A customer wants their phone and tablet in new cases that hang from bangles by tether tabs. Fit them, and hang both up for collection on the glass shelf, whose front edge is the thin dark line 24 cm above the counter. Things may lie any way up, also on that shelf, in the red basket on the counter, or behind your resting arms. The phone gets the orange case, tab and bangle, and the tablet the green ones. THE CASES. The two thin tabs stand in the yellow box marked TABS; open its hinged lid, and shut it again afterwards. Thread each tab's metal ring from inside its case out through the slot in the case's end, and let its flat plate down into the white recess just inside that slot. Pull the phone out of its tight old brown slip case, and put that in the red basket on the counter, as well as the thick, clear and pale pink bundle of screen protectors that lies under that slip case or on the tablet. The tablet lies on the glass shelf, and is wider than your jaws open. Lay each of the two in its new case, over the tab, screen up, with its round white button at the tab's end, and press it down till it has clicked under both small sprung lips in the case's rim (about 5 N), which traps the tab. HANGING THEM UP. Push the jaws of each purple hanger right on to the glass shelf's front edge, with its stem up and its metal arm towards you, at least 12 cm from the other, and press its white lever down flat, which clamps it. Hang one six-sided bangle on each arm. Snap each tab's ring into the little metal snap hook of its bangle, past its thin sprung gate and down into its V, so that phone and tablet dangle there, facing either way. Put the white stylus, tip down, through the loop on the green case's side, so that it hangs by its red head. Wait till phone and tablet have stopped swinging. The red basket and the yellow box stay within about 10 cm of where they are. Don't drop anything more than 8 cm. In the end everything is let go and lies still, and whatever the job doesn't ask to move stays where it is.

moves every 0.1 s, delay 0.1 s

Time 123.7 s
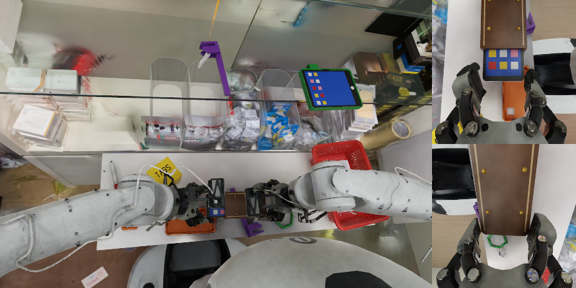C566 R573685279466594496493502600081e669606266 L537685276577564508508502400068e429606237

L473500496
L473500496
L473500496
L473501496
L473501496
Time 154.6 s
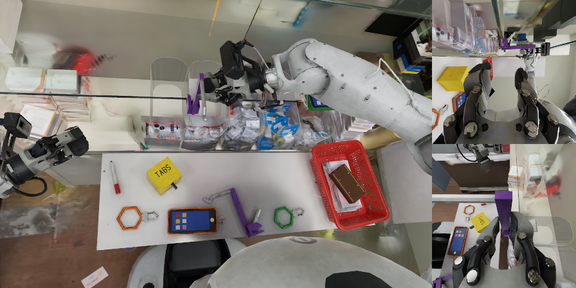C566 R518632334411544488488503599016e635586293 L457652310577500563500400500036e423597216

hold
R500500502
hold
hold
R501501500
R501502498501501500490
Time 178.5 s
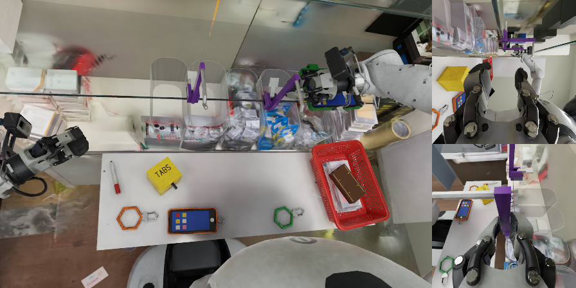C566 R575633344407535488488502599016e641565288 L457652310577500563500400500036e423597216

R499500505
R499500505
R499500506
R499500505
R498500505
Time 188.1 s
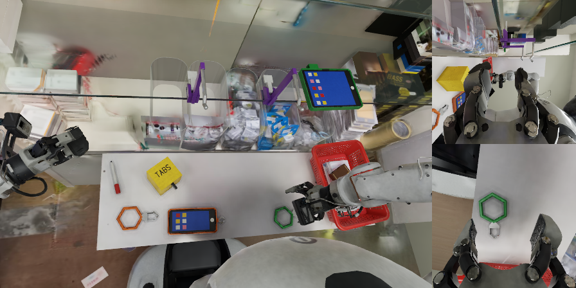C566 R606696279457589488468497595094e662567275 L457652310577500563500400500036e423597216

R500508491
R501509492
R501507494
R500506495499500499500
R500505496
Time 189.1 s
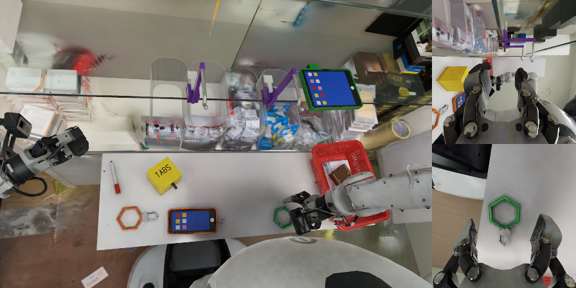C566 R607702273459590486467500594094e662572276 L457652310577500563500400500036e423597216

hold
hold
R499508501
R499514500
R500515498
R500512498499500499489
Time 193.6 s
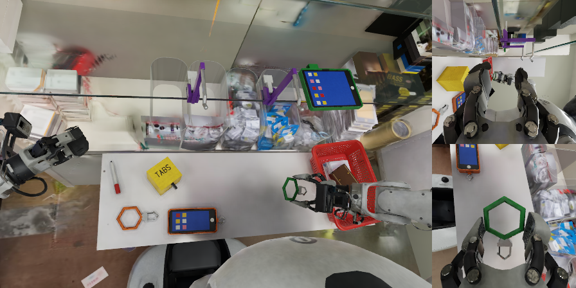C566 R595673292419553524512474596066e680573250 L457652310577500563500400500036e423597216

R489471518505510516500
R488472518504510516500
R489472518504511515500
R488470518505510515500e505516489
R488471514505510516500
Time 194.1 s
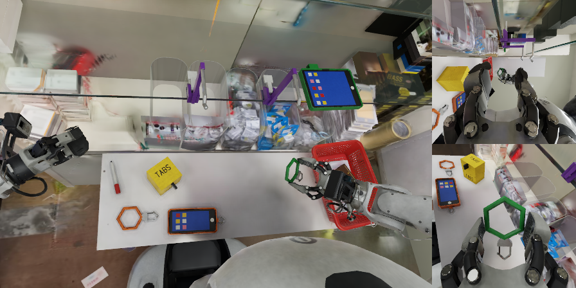C566 R590658302414527544537472589066e683581241 L457652310577500563500400500036e423597216

R489472512505510516500
R489472510504510516500
R489470511504510516500
R490470511504510516500
R490468512505510516500e489556457
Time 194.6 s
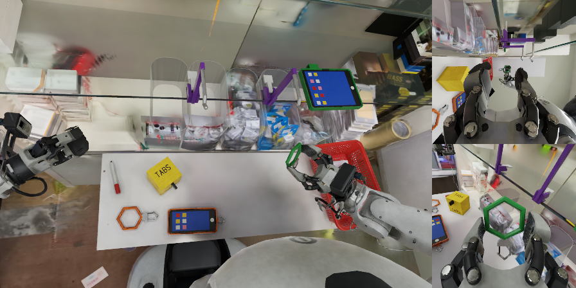C566 R585645308420500560559477578066e683599227 L457652310577500563500400500036e423597216

R489469511505510516500e484553465
R491468512505511517500
R490469512505510516500
R489470511505510516500
R489469510506510516500
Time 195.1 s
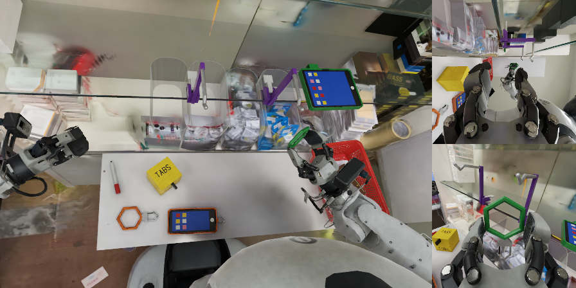C566 R581630314437474573577489563066e674622214 L457652310577500563500400500036e423597216

R489470509505509516500
R491473508504508514500
R492477507504507511500e471529495
R495487504502503506500e482517496
R498496502
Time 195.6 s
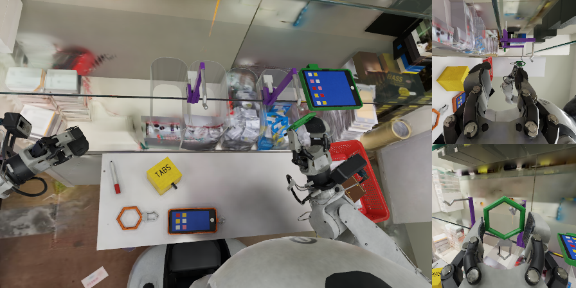C566 R578619318453457577585501552066e662637212 L457652310577500563500400500036e423597216

hold
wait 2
R500499507
R500499513
R500499517500501499500
R499500516
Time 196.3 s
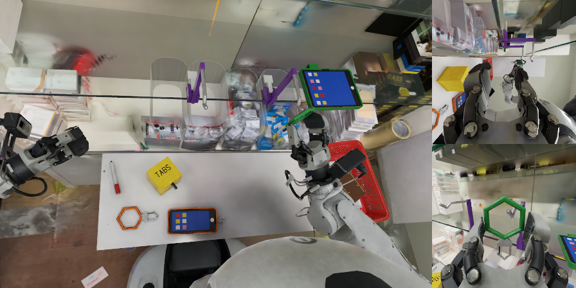C566 R577620322453458578585501552066e660639214 L457652310577500563500400500036e423597216

R499500512
R499503509
R499505507
R499506505
R499504503
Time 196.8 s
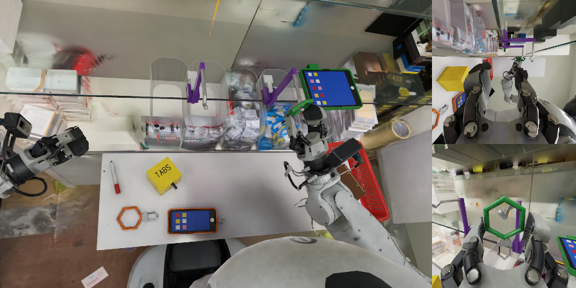C566 R578621327453458578586500552066e658641217 L457652310577500563500400500036e423597216

R499504502
R499505501
R499506501
R498505500
R499502499
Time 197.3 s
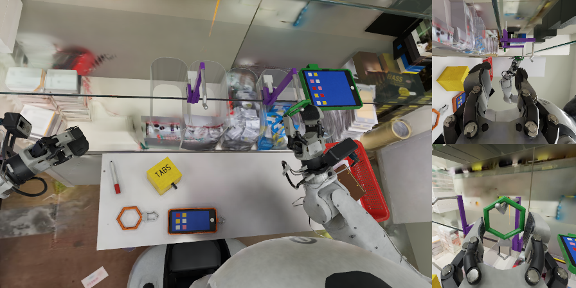C566 R578624327454458578586501551066e657642217 L457652310577500563500400500036e423597216

hold
hold
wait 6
R500501498499500499523
R502502497499500499523
R507506490500500500516
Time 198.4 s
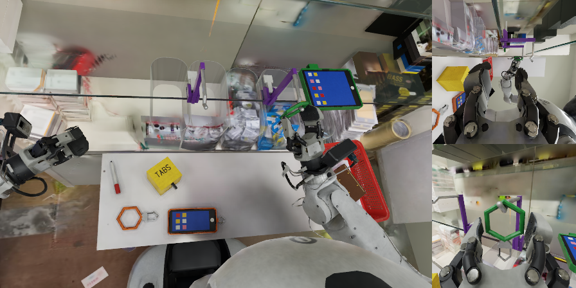C566 R577624326453459578585500552086e658641216 L457652310577500563500400500036e423597216

R512509484
R507514479499497498500
R500515477498494496500
R487514477497490494500
R476513479497486493500e508492501
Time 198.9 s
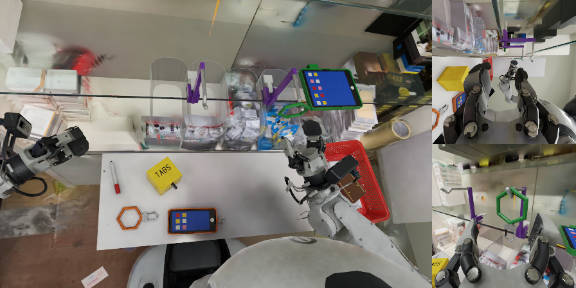C566 R577630316445462574581498559088e663636212 L457652310577500563500400500036e423597216

R483508488498491495500e503497501
R483507489498491495500
R474509484497486493500
R480506489498490495500
R481505489498490495500
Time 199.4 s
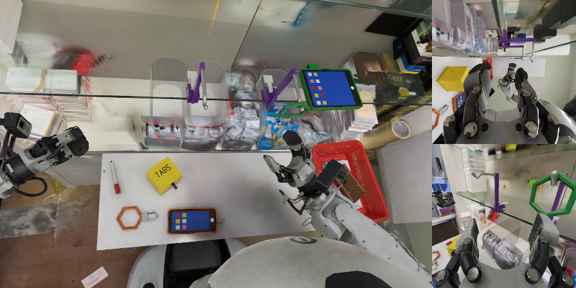C566 R566635309427472563567494574088e666634215 L457652310577500563500400500036e423597216

R474509484497486493500
R481505489499490495500e497504506
R480504490499490495500e494507505
R474507488497488493500
R480504492498491495500
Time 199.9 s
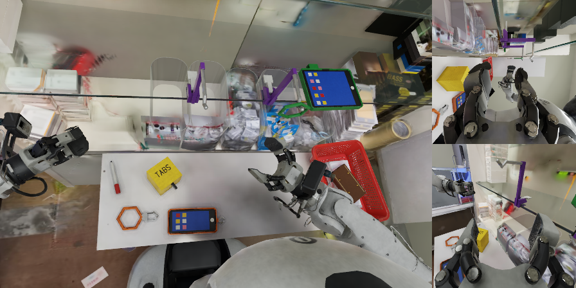C566 R554640302413485546548493588088e665635219 L457652310577500563500400500036e423597216

R478503493497491495500
R470507490495489492500
R475504493497491494500
R474502493497492495500e483515511
R469507492495490493500e477518514
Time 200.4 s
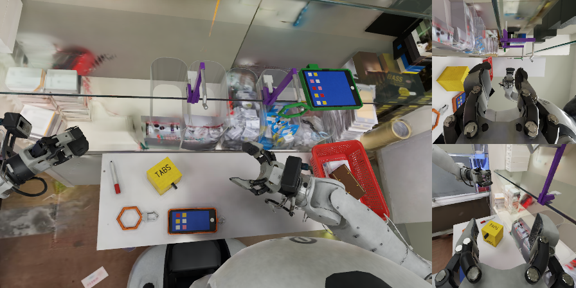C566 R541644298405498531532495595088e660640227 L457652310577500563500400500036e423597216

R473504494495491494500
R473504496496491494500
R469507493495490492500
R473504494496492494500
R474505493497491493500e474511518
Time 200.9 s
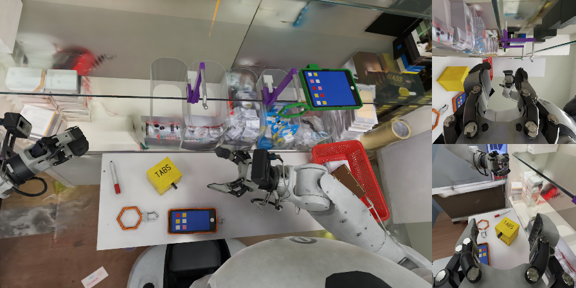C566 R527647294402512514515503599088e650646236 L457652310577500563500400500036e423597216

R470511490496489490500e469511521
R476506493497493494500
R479510492498493492500
R478520488498491487500
R483512492499493491500
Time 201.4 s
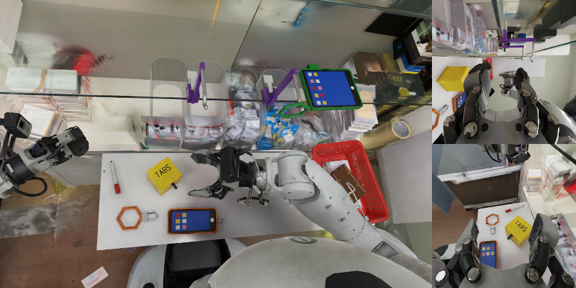C566 R515655289405530497500508600088e639649245 L457652310577500563500400500036e423597216

R483513491500494490500
R481521487500492486500
R484513489499494491500e476502510
R484514492500495491500e475502508
R481521488500493487500
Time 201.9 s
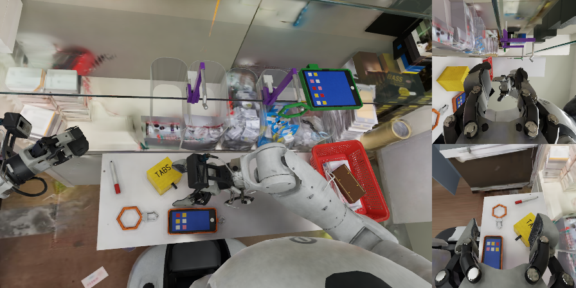C566 R507663284413547486491511599088e628650253 L457652310577500563500400500036e423597216

R483516490500494490500
R484517492501497491500
R484525491503498489500
R482525488503497489500
R482526490504499490500e472502495
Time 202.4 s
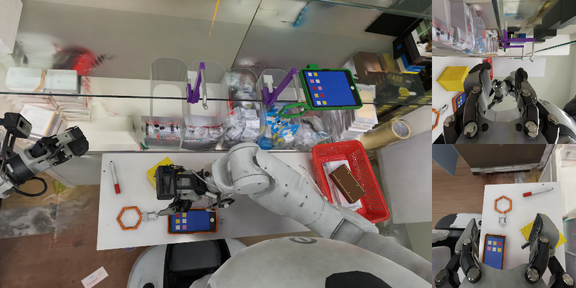C566 R498675278425563481485512598088e616649257 L457652310577500563500400500036e423597216

R482529491506500489500e471503491
R482531486505500489500
R488520489503500493500
R488521490503500493500
R486525492504501491500
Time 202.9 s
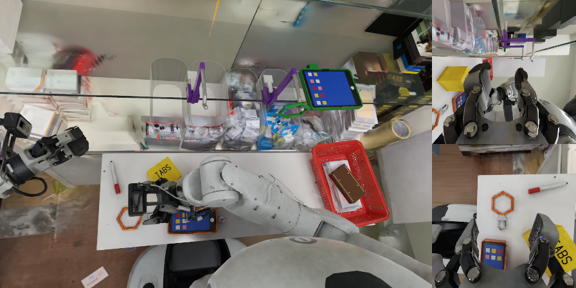C566 R491687275436576488488506599088e604650255 L457652310577500563500400500036e423597216

R486525490504500491500e473500487
R488519493504500493500e477500486
R493512493501500496500
R495509496501500497500
R495511497502501496500
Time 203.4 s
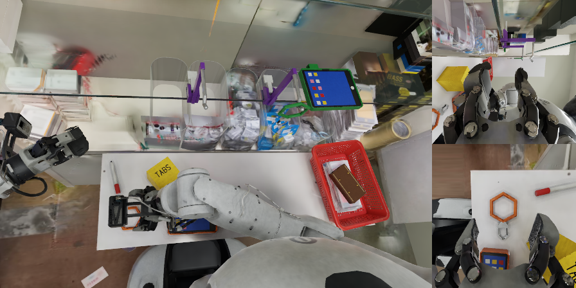C566 R486696271445583491488502599088e594649252 L457652310577500563500400500036e423597216

R494510496502501496500
R495507497501500497500
R496506499e491500492
R497505500501500498500e491500491
R497505497500501498500
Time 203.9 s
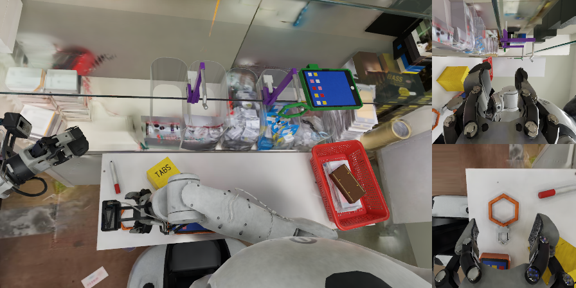C566 R483700270449586494488500599088e590648250 L457652310577500563500400500036e423597216

R497505498501501498500
R497506498501500498500
R498504498
hold
hold
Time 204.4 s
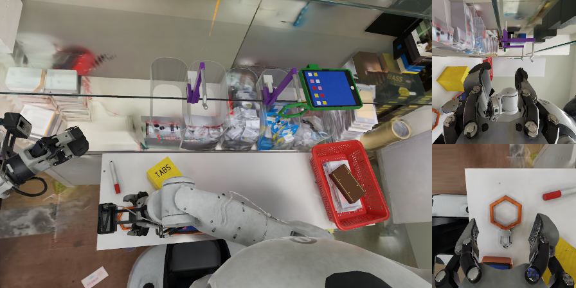C566 R482702269451587494488500599088e588648249 L457652310577500563500400500036e423597216

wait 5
R499507500
R498513499
R499515499
R499512499
R500510499
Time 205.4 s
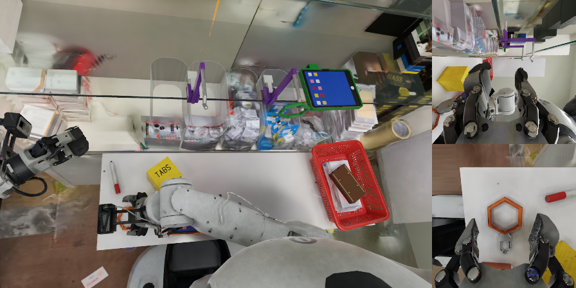C566 R481707269451587494489500599088e587648249 L457652310577500563500400500036e423597216

R500507499e497501493
R500506500500499500494e497501492
R499506498499500500494
R501507499499501500494
R500507498
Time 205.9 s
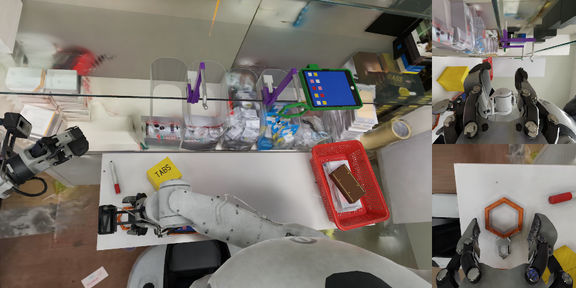C566 R481710270451587495487499599082e586648247 L457652310577500563500400500036e423597216

R501506499
R501503499
hold
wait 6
R501500500500500500494
R500500500500500500494
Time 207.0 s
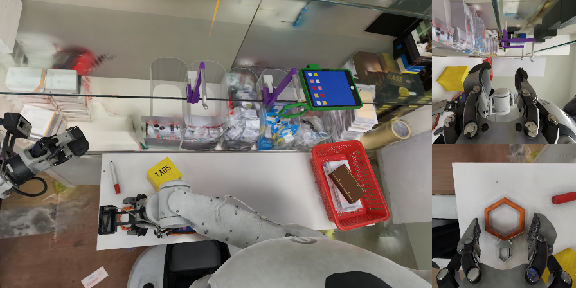C566 R481711269451587494488500599079e586648247 L457652310577500563500400500036e423597216

R500500500500500500488
R500500500500500500488
R500500500500500500488
R500500500500500500488
R500500500500500500488
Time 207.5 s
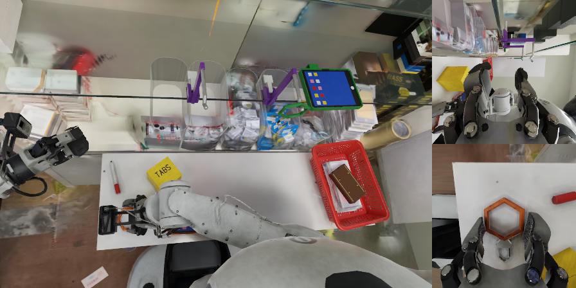C566 R481711269451587494488500599066e586648247 L457652310577500563500400500036e423597216

R500500500500500500494
R500500500500500500494
R500500500500500500494
R500500500500500500504
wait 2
R501490501501500501500
R502479502501501502500
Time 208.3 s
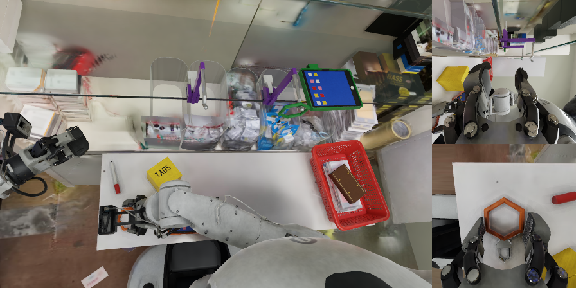C566 R482710269451587495488499599066e588649246 L457652310577500563500400500036e423597216

R504464505502504508500
R507454509504506512500
R511453513505507515500
R512454515505508517500e532514479
R515461518505508517500e532512477
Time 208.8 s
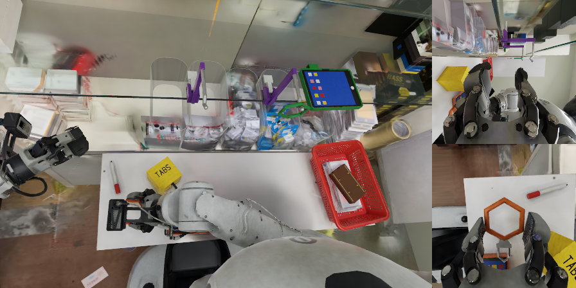C566 R486689274435575507499489599066e599653242 L457652310577500563500400500036e423597216

R516465518505508518500
R517467521506509517500
R517468521505509516500
R517467520505508517500
R518468521506508517500e523502481
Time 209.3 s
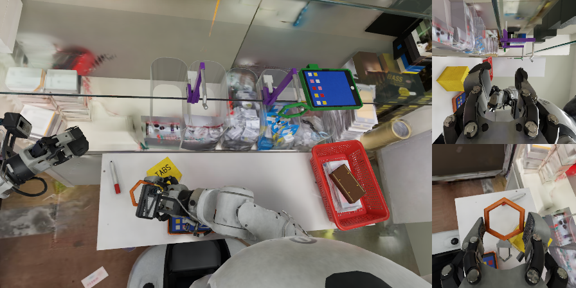C566 R493671284417550525518482597066e614657234 L457652310577500563500400500036e423597216

R518468521506509516500e519501479
R517469520505509516500
R517469520505508516500
R518469520505508516500
R517469519506509516500
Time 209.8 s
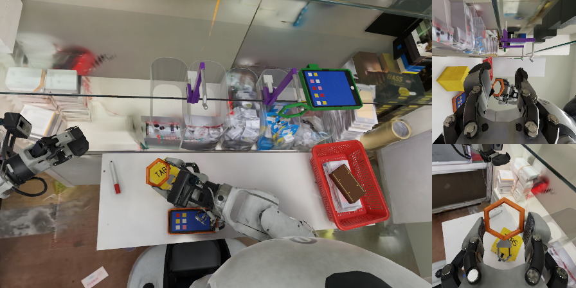C566 R502655294412520542538480590066e622657225 L457652310577500563500400500036e423597216

R517471517506509516500e506499481
R517472515505508516500e503499481
R517472515505508517500
R517471515505508517500
R517474515505508516500
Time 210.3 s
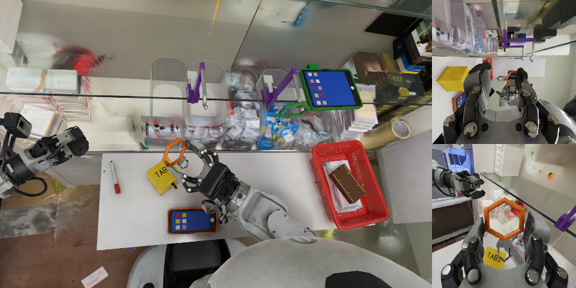C566 R510639301418488556557484581066e624656219 L457652310577500563500400500036e423597216

R517473515505509516500
R516472515505509516500e487501488
R516472515505508516500e483501490
R517473516505508516500
R514478514504507514500
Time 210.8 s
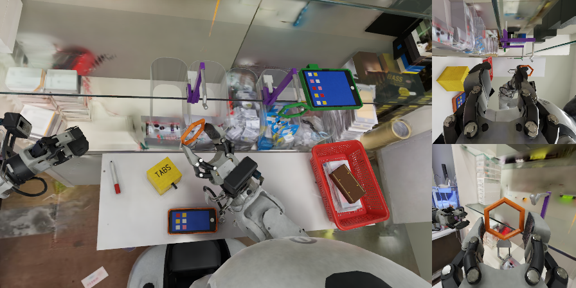C566 R519624308435459564571495570066e619656215 L457652310577500563500400500036e423597216

R511481511503506511500
R506489507502504506500
R503496503
hold
hold
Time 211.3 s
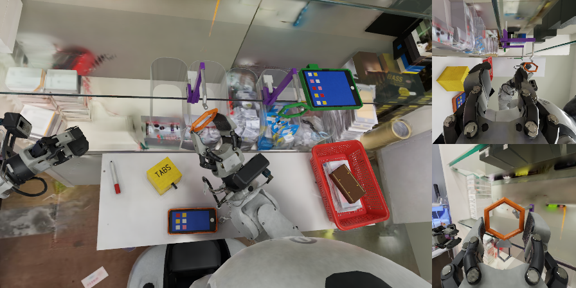C566 R522619311443451566575500566066e615657215 L457652310577500563500400500036e423597216

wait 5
R500499507
R499499514500501500500
R499499518499502499500
R498500517
R499499514
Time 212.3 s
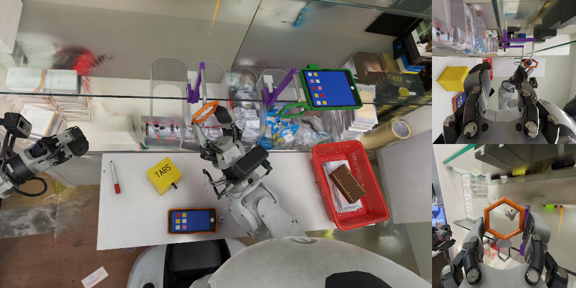C566 R522619317444452567577500564066e613657218 L457652310577500563500400500037e423597216

R499503511499501500500
R499505508
R499506506
R499503505
R499504503
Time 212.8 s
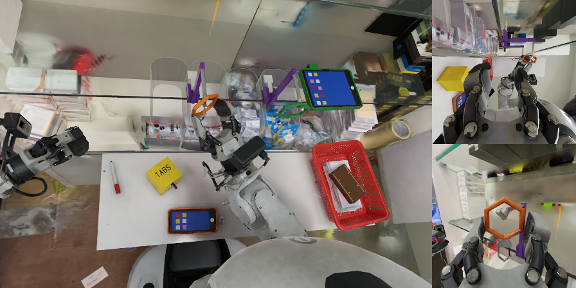C566 R522621321444453568577500563066e612657220 L457652310577500563500400500037e423597216

R499505501
R499506501
R499505500
R499502500
hold
